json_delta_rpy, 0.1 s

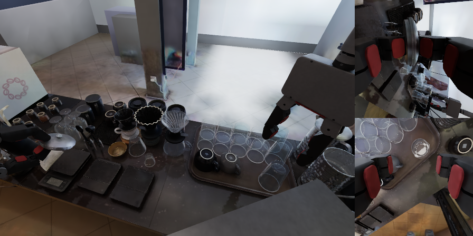R 362 -477 247, 0 2 -100, -97 -25 -1, 106. L 682 321 199, 53 -74 -40, 23 -33 92, 3. Base. Head -18 42. Camera 133 -18 702, 70 -23 -67, -31 -95 0

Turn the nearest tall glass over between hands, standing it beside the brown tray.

{"right": {"position": {"x": -6.8, "y": -8.5, "z": -20.8}, "rotation": {"roll": -0.8, "pitch": 0.2, "yaw": 0.4}}, "left": {"position": {"x": 3.0, "y": 6.8, "z": -19.3}, "rotation": {"roll": 0.4, "pitch": 0.1, "yaw": 0.7}, "grip": 0.00}, "base": {"forward": 0.0, "left": 0.0, "turn_left": -0.1}}
